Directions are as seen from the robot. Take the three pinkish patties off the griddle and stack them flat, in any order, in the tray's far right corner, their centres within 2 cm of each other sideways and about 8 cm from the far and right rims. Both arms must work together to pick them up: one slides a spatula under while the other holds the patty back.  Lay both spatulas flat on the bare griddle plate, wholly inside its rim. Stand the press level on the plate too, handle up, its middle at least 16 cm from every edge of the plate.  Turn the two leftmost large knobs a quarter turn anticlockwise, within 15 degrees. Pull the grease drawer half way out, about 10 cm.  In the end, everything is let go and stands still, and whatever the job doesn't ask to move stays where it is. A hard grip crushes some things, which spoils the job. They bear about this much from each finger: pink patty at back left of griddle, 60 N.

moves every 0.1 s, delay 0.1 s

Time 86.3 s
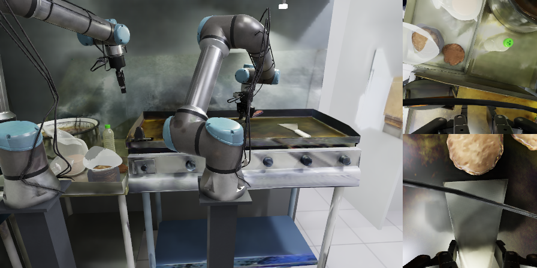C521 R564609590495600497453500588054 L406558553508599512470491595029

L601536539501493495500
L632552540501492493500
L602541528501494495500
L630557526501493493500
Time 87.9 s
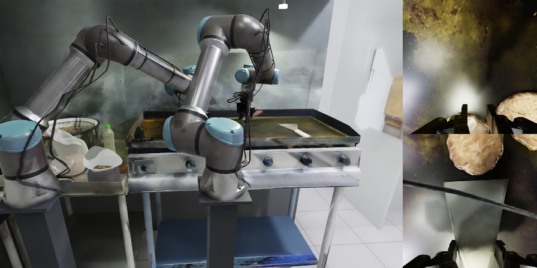C521 R564609590495600497453500588054 L508607564524596515449499586029

L515511496
L507505498
L504503499
L502501500
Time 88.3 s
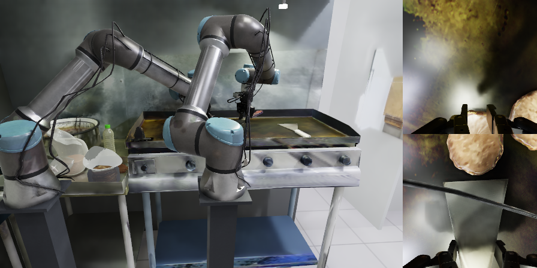C521 R564609590495600497453500588054 L513611563525596515448500586029

L500500500
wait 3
R499506502 L498504500
R498512504501500500490 L497509499
R498515505 L497511499
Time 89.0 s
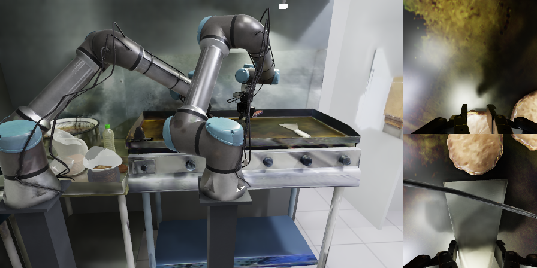C521 R564609591495600497453500588054 L513611563525596515448500586029

R497515503 L498512499
R497514501 L498511499
R497512499 L499509500
R497511498 L499508500
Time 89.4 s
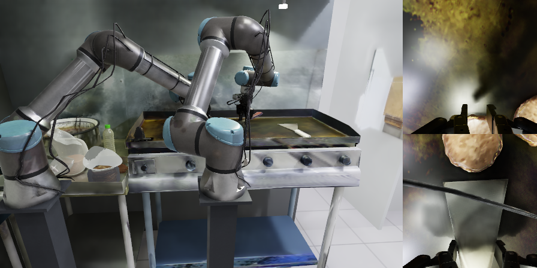C521 R564612592495600498453500588054 L513613563525596515448500586029

R492508495 L500506500
R487506492 L500505500
R483504490 L500503500
R481502488 L499502500
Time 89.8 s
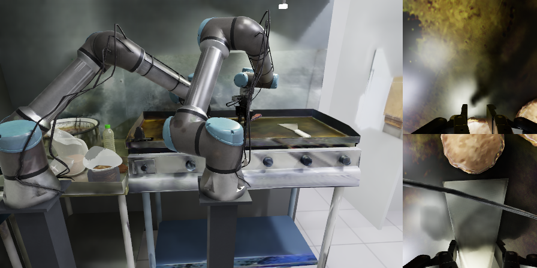C521 R562614591495600498453500588054 L513615563525596515448500586029

R479501488
R479500487
R480500488
R480500488
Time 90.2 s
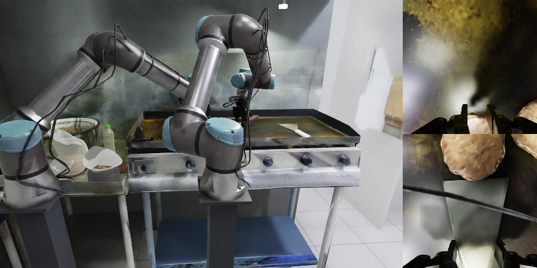C521 R558614588495600498453500588054 L512615563525596515448500586029

R480500488
R479500487
R479500487
R478500487
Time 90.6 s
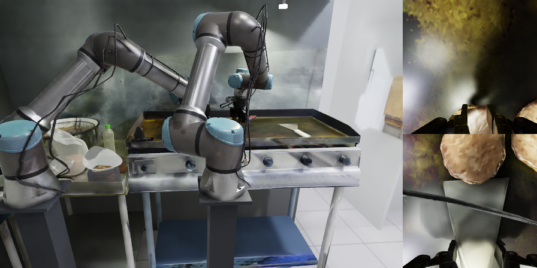C521 R553615585495600498453500588054 L512615563525596515448500586029

R478500487
R480500488
R480500487
R480500487
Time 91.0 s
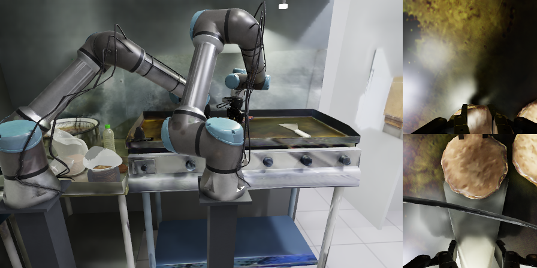C521 R547615582495600498453500588054 L512615563525596515448500586029

R479500487
R479500487
R478500487
R478500487
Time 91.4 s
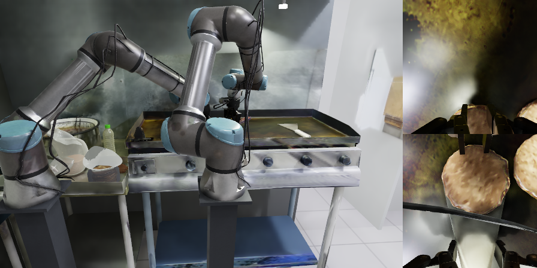C521 R542615579495600498453500588054 L512615563525596515448500586029

R480500488
R485499491
R490499494
R497477498 L496477497
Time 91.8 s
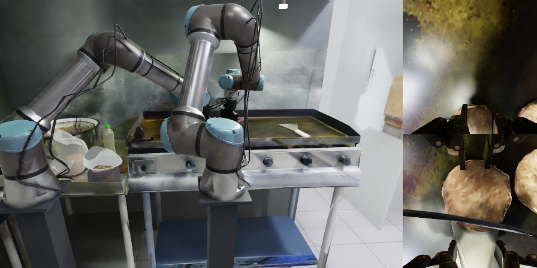C521 R539615577495600498453500588054 L512615563525596515448500586029

R502455500500500501490 L492454495
R505434502 L488431492
R508419504499500502490 L485414491
R507435503 L488430493
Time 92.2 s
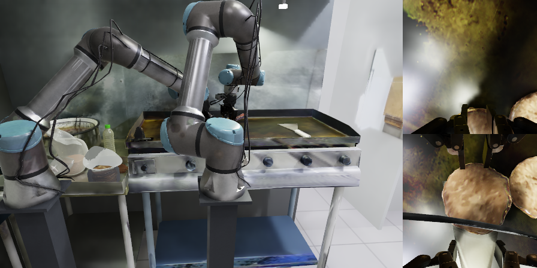C521 R538606576494600497453500588054 L511607562525596515448500586029

R507431504 L487426492
R507428504499500502490 L486423492
R506443503 L489438493
R505458502 L492453495
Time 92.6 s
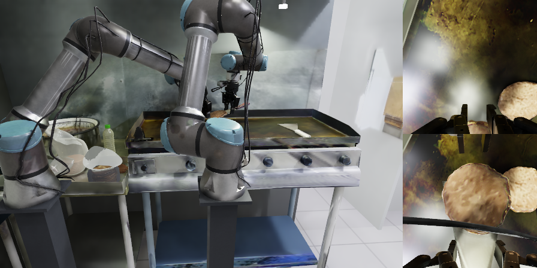C521 R540589578493600496453500588053 L508590560524596515448500586029

R503475501 L496471497
R502487500 L498483499
R501493500 L499490500
R501497500 L500493500
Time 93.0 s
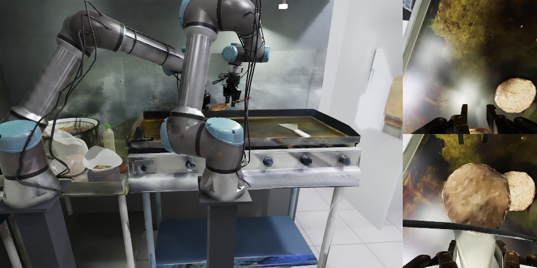C521 R541581578492600496453500588053 L506581559524596515448500586029

L500495501
L500497500
R500502500 L501499500
R499502500 L500501500
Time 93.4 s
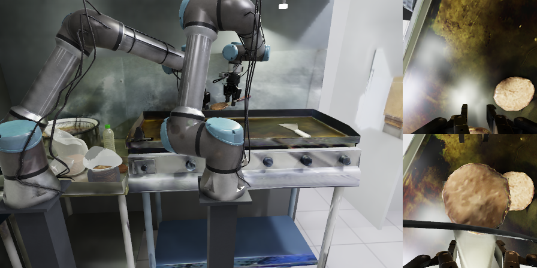C521 R541580578492600496453500588053 L506580559525596515448500586029

R499502500
R499502499
R499502499
hold
